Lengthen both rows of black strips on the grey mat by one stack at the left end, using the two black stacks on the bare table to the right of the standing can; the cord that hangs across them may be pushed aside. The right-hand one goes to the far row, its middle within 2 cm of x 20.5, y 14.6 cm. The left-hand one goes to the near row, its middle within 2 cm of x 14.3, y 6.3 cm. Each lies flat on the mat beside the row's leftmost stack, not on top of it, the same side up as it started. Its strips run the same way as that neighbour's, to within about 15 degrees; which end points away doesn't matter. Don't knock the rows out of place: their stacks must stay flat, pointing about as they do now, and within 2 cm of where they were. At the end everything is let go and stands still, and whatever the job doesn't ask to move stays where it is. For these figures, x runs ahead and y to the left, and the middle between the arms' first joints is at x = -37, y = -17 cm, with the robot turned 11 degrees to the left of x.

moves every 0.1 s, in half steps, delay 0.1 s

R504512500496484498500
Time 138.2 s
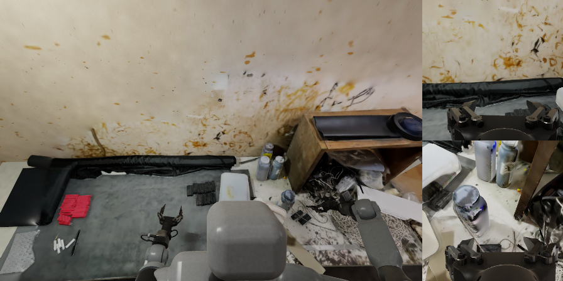C549 R643791382474582551587497550090e641709257 L445788380510523597599502489089e428771221

R508524498492470494500
R516534501490466492500
R512534501490464492500
R514536501488464491500
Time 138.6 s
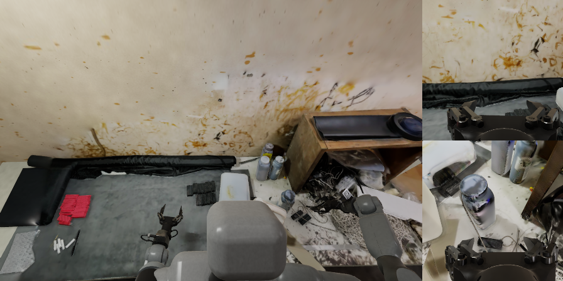C549 R644795381467585540574497567090e642707266 L445788380510523597599502489089e428771221

R512534501490464490500
R512532503492464490500
R512534501490466490500
R512534501492466490500
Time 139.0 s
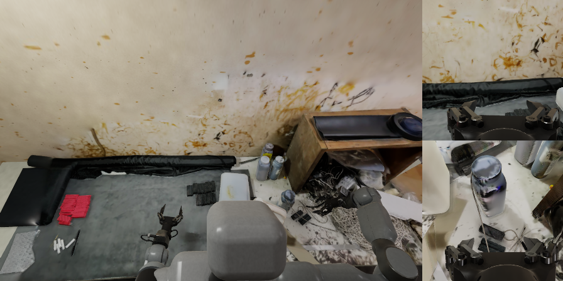C549 R647802381464590525554498584090e642706280 L445788380510523597599502489089e428771221

R510534502492464490500
R512534499491464488500
R510534504493464488500
R506534502495464488495
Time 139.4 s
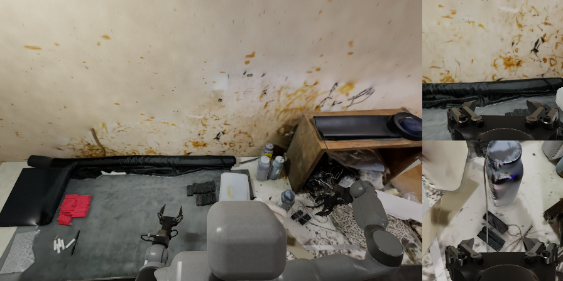C549 R649808381465593512529499596090e640706293 L445788380510523597599502489089e428771221

R504534500495464486495
R500534500497464488491
R498532504499464488494
R502534502499464488491
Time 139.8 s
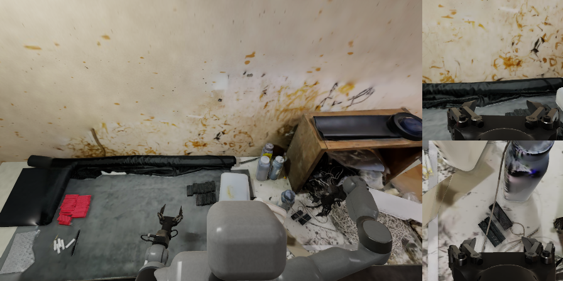C549 R650814381472596502503499600082e638706301 L445788380510523597599502489089e428771221

R498532502499464488494
R500534500499464488491
R496532502501464488494
R496530500502468490491
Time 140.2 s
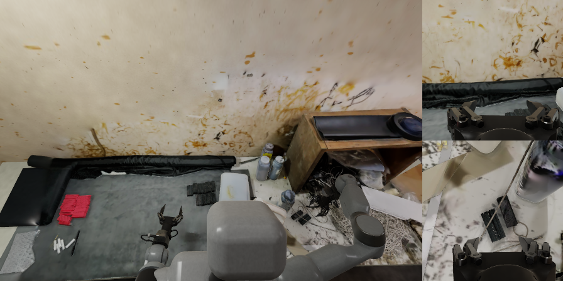C549 R651820382481598496477499597073e637707306 L445788380510523597599502489089e428771221

R494526500502472492493
R498522498502478494500
R496512498500486498500
R498510498500490498495
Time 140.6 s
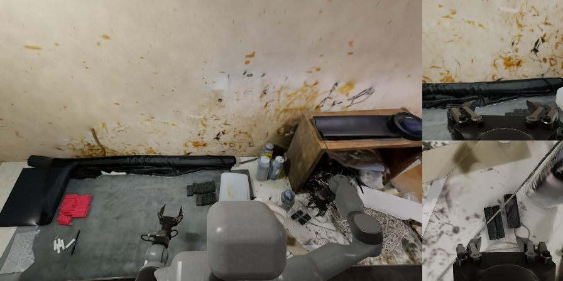C549 R650825382487599495460499591065e636708307 L445788380510523597599502489089e428771221

R500512500502488496495
R498514498502486496500
R498514498502486496500
R500514496502486496500
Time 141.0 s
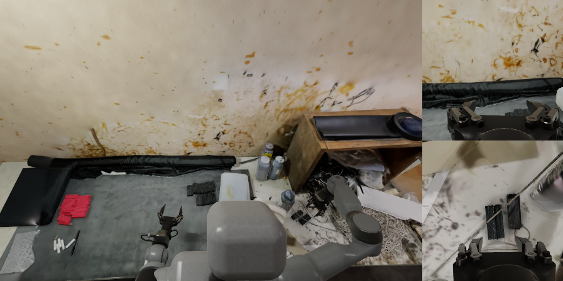C549 R650827383491599496452499588060e636708308 L445788380510523597599502489089e428771221

R498510496500490498500
R500506496
hold
hold
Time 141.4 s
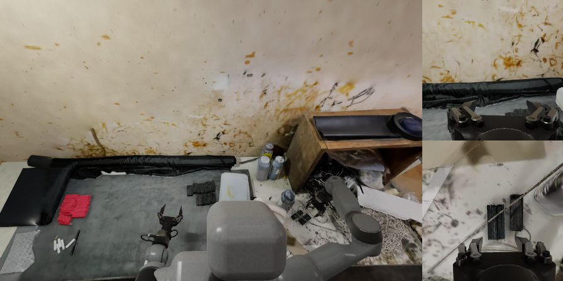C549 R650828382492600496447500585060e636708308 L445788380510523597599502489089e428771221

hold
R500524494500498500488
R498542490500498500488
R497546484498498500492
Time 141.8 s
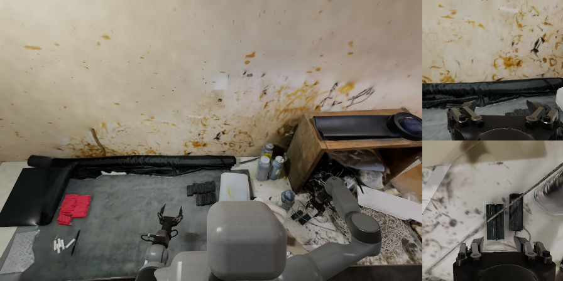C549 R650831382492600496446499584054e636709308 L445788380510523597599502489089e428771221

R500530490
R502524494
R500522498
R498522496
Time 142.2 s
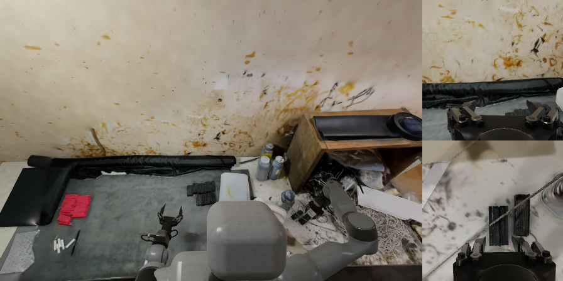C549 R650837381492600496446499584049e635711310 L445788380510523597599502489089e428771221

R498518498
R500514498
R502514498
R502514498
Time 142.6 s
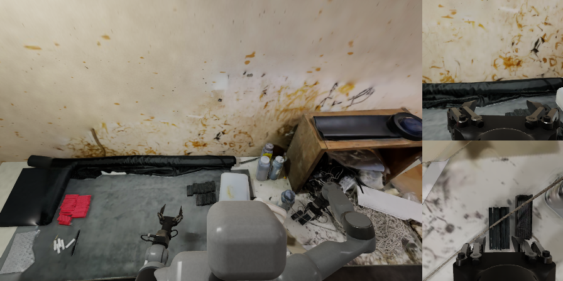C549 R649840381492600496446499584049e634712311 L445788380510523597599502489089e428771221

R502514498
R500510500
R500506500500500498460
R500502500500500498460
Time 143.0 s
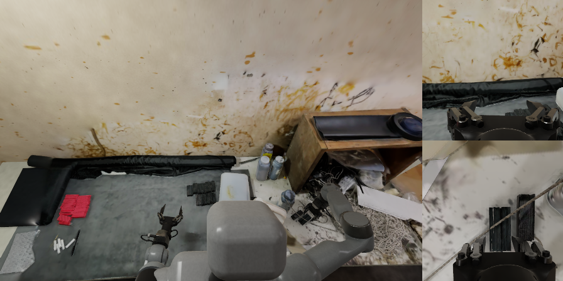C549 R650842380492600495446500584043e633713312 L445788380510523597599502489089e428771221

R498500500500500500463
R498500500500500500465
R498500498500500500465
R498500498500500500465
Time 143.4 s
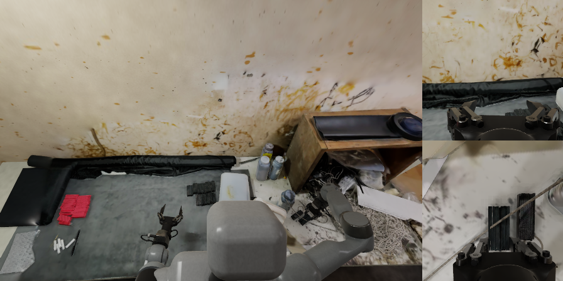C549 R650843380493600496446500584036e633713312 L445788380510523597599502489089e428771221

R498502500
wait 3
R517480513 L516498505498504500500
R533460526 L532496509494508500500
R538456532 L533490511496510500500e467506524
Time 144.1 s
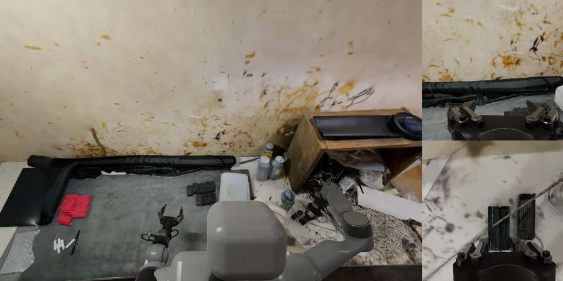C549 R651841381492600494445500584036e633712313 L447789381512525596599502487089e427771222

R517446527 L533488511496510502500e461506526
R501432516 L535492510494510502500
R497432516 L535490510496508500500
R490432510 L530492509498508502495
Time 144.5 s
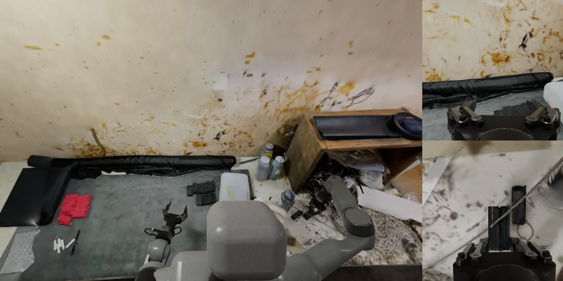C549 R654830385493600495446501584036e634709313 L453787383518529594598502481089e421773227

R482428505 L532492509496508502495e475508529
R478424507 L532492509496508500500e474508533
R486446507 L524490507498506500500
R486446507 L522494507496506502500
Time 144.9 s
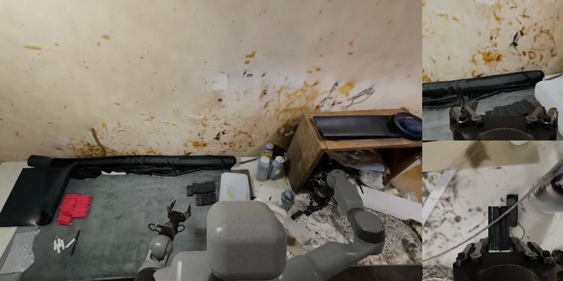C549 R650817385493600494445501584036e636704307 L459787384522532592597502476085e418775232

R484436501 L528492509496508502500
R476422509 L533490511498510500500
R484446509 L522494507498506500500e477502525
R484446507 L520496507496506502500e473502529
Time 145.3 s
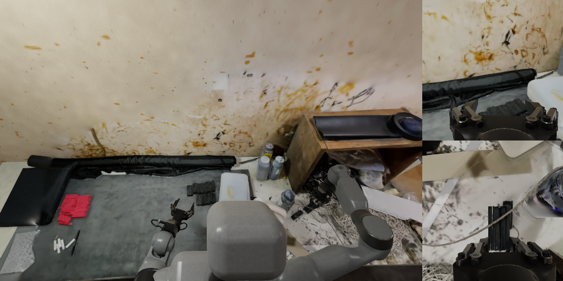C549 R647806385493600494445501584036e638701303 L464785386526535590596502471085e417777238

R482436501e503478484 L528496507496508502500
R474424507e503474484 L532492509496508502500
R486448507 L522496505496506500500
R475456513 L526492509498506500495e472500537
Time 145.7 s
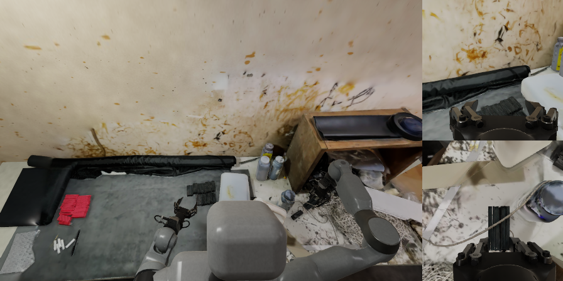C549 R642795385493600495445501584036e638698300 L469785387530538587594502467085e412778244

R460454510 L532494509496508502495e423480568
R457452516 L532494509496510504500
R449466524502500502490 L543494512494514506500
R437480527e489468525 L557492515490516504500e398444637
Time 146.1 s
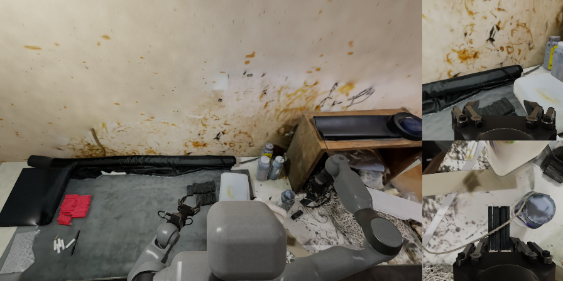C549 R635787386493600495446500584036e638696300 L475784388535542584592502461080e401775257

R431484529502500500490e485462529 L557490519492516506500e417440644
R435486529 L559490519494516508494
R433490531 L561492519492518508494
R429494529 L561490519492518506495e474438629
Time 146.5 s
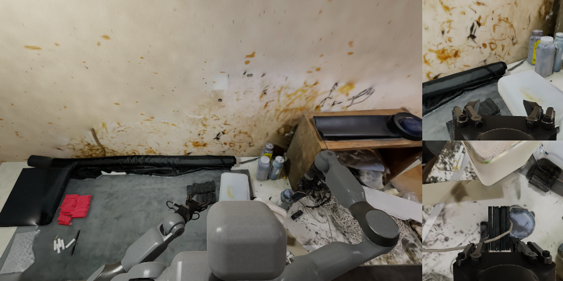C549 R622785392492600496447500585036e636691305 L488782391542548577587501451077e387764283

R451496520e481468531 L535492516496510506500e482448589
R451496520500500500490e478464533 L535492516496510506500
R447494524 L553494516492514506500
R431492531 L561488521492516506500e509434612
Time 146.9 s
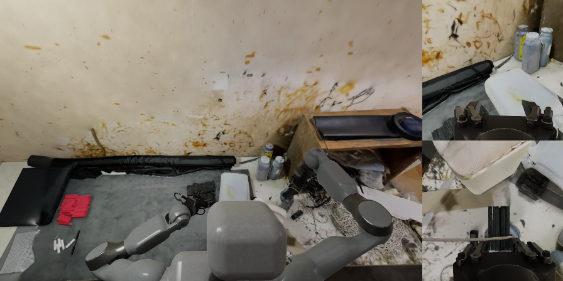C549 R611785396492600496448500586036e632686312 L497781394548554569582501443074e384755302

R453496520 L537492516496512506500e504440578
R451498520e472470533 L535494518496510508494
R441498525500502498490e464464540 L553496516492514506494
R433492529 L563488521492516506500e530430591
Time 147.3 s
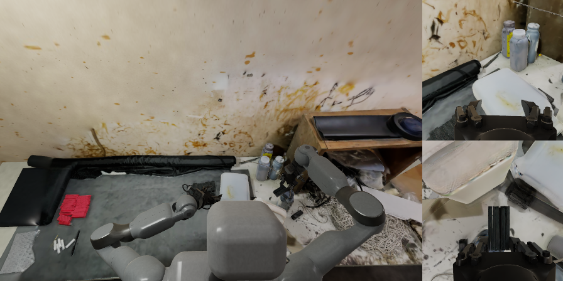C549 R600785400491600495449499586036e627682318 L508779397552559562576501435071e387745319

R453492522 L535494518494510506500e517434565
R453498520 L535492518496510508500
R441498525 L549496516494514508500
R427496531e454474544 L563488521494516506500
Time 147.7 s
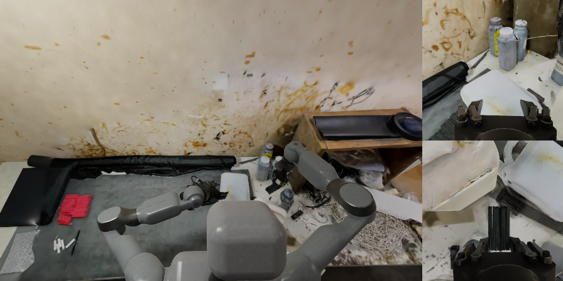C549 R589785404493600495449500586036e621678325 L518778400555565553569501428068e393733333

R453496522500500500490e461474532 L535494518496510506500e530432549
R459496522 L535494518496510506493e534434546
R445494529 L547496520494514508493
R431496529 L555490521494514510495
